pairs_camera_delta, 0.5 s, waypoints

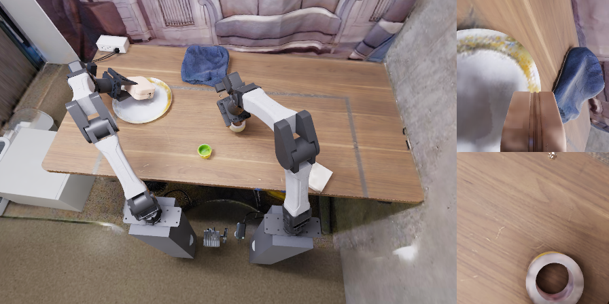R 25 -115 1003, -20 8 98, 90 -37 21, 52. L -398 -265 1044, 57 -29 77, 40 -72 -57, 47. Camera 897, 2 -47 -88

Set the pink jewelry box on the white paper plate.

R: position x=-11 y=+1 z=+46 rotation rx=+2.2 ry=-0.9 rz=+0.8 grip=-2 | L: position x=+11 y=+12 z=+28 rotation rx=-1.4 ry=+1.4 rz=-0.5 grip=-10
